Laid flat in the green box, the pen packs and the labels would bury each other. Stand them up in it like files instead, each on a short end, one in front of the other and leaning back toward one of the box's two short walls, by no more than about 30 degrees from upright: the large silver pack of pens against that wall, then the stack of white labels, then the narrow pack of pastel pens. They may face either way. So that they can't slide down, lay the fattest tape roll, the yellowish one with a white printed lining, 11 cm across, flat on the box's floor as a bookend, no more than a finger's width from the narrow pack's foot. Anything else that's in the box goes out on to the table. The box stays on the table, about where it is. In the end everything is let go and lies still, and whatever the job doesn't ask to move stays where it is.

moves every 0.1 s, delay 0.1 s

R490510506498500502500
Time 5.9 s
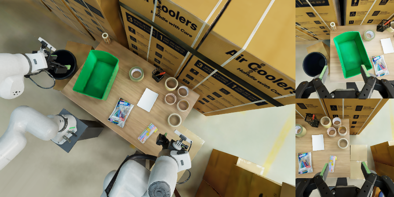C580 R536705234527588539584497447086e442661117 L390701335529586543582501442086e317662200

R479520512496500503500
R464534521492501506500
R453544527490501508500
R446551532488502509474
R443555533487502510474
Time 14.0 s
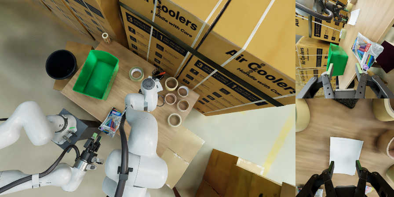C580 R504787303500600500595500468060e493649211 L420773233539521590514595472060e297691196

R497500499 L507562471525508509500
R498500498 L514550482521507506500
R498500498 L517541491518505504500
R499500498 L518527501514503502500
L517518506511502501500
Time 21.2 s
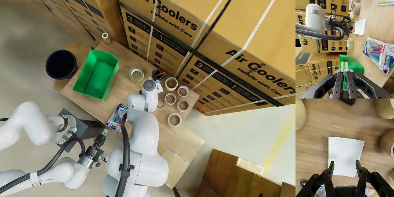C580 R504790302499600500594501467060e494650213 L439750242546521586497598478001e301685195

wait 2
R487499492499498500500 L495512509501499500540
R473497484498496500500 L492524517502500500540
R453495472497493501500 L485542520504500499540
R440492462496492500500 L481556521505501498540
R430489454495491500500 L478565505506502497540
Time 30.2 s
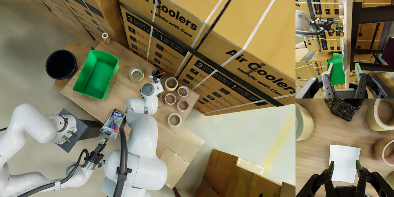C580 R507787307505599513595500467060e493649211 L426798227550500587500600500061e308714183

R499498499
R499498499
R499498499
R499498499
R499498499
R499498499
R499498499
R499498499
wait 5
L502499505500500500490
L504500510500500500490
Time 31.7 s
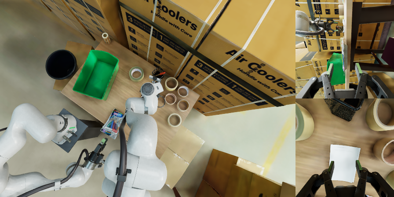C580 R507786307505599513595500468060e492648211 L426798227550500587500600499059e308714183

L507500517500500500493
L510500524
L514501529
L517503532
L517504530
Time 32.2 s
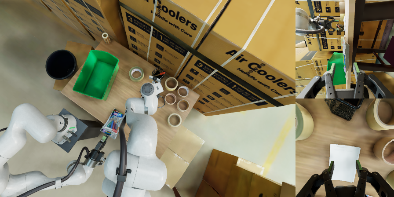C580 R507786307505599513595500467060e492648211 L428797233549499587500600501050e308714182

L516505528
L513505520499503501500
L511504515499503501500
L508504509499503500500e504501498
L507504506498503500500e504499498
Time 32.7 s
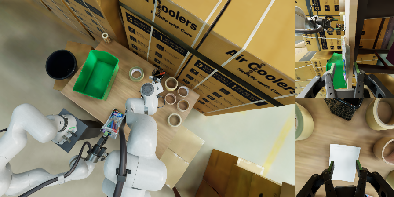C580 R507786307505599513594500467060e492648210 L430797239548499587500600501050e309716182

L507504505498503500460
L507504504498503500460
L506503505499502500460
L506503504499502500462
L505502504499502500471
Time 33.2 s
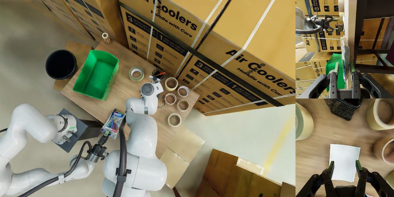C580 R507786307505599513594500467060e492648210 L431797240549500587499600500025e310716182

L504501503499502499480
L502500502499501499488
L500500500500501499488
L499500499500500500488
L499500498
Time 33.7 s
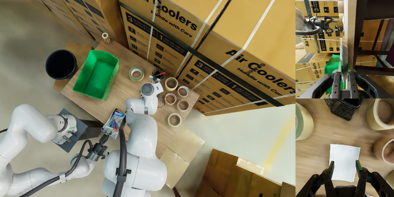C580 R507786307505599513594500467060e492648210 L432798241551500586500600500013e311716181

L499499498
L499499498
L499499498
L499499498
L499498499
L499493499
L499488499
L499480500
L499472501
L498469502
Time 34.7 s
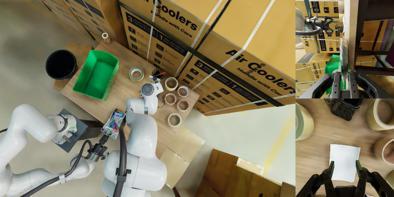C580 R507786307505599513594500467060e492648210 L433796240550501586500600499013e311714181

L497470502
L496477501
L497484501
L497489501502501502490
L499491502503501502490
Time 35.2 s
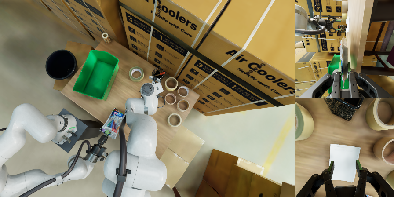C580 R507786307505599513594500467060e492648210 L432790240550502587501600497013e309709182

L499492501503501501490
L500492501503501501490
L500493500
L501495500
L501497500
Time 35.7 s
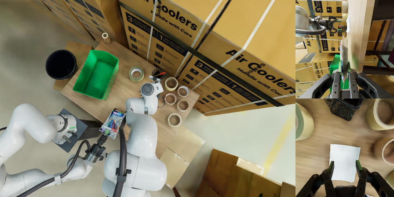C580 R507786307505599513594500467060e492648210 L432788241551501586500600499013e308709183

hold
hold
hold
hold
hold
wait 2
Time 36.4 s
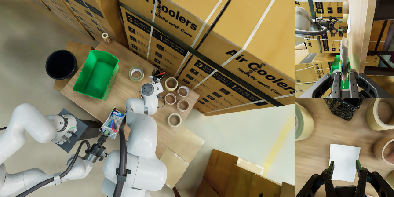C580 R507786307505599513594500467060e492648210 L432787241551500586500600500013e307709183

L499502499
L499502499
L499502499
L499502499
hold
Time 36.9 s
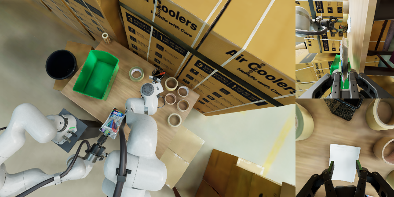C580 R507786307505599513594500467060e492648210 L432788241551500586500600500013e307709183

hold
hold
hold
L501486498495499503490
L502472495491499505490
L503451493484498508490
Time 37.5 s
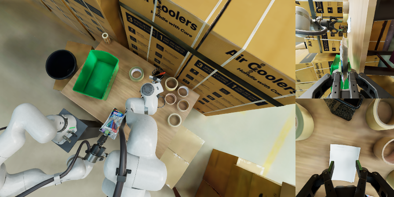C580 R507786307505599513594500467060e492648210 L433786240551501586500600499013e307707184

L500438493477498511490
L494435499473498514490
L489439506471498517490
L485449514471499518490
R500501500 L485458518472500518490
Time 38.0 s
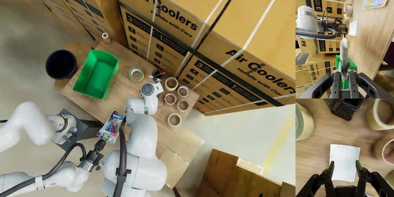C580 R507786307505599513594500467060e492648210 L437759234547524585495597476012e301687194

R500506500 L486464522474500518490
R500510500 L487466525475501517490
R500520501 L486464531476500516490
R500528501 L485461535476499515490
R500534502 L483459543475499515490
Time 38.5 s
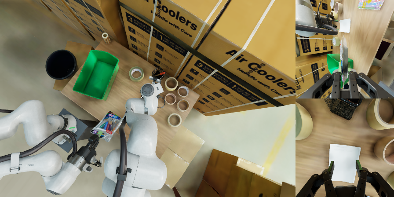C580 R507789306504599513594500467060e493650212 L433737240537562569477578441013e294666219

R501536502 L483457550474499514490
R501531503 L480459559473498514490
R501524504 L478461565472498514490
R497516502 L477466571473498514490
R494509500499500499500 L479469576474497514490
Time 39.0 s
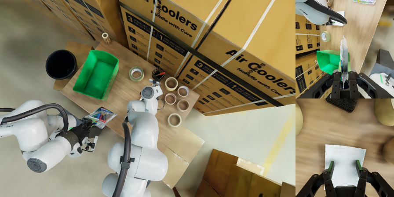C580 R506799305503599513594501467060e494653217 L426720257526586545468551420013e290664232

R484505492498500500500 L480477582476496514490
R475504484496500500500 L482482588478496514490e540457509
R464503472494500501500 L485491592480495514490e550448516
R455503462493500502500 L487498595481496515490
R450503454491500502500 L490507597482496516490
